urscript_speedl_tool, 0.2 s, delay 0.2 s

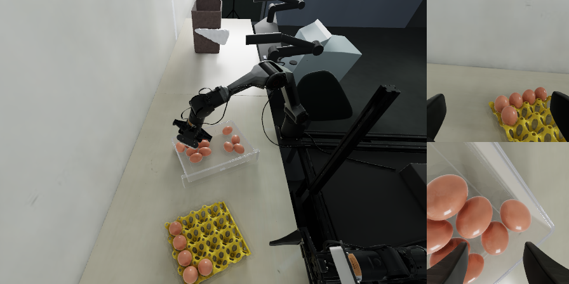R -99 631 577, -26 95 20, -90 -31 30, 49. L 149 512 83, -99 12 -3, -4 -5 100, 98. Camera 736, 0 75 67, 100 0 0

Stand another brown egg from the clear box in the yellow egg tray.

speedl(in_tool([-0.022, 0.011, 0.017, 0.07, -0.05, -0.05]), a=5) # right
rq_move(127) # right
speedl(in_tool([0.000, 0.000, 0.000, 0.00, 0.00, 0.00]), a=5) # left
rq_move(0) # left
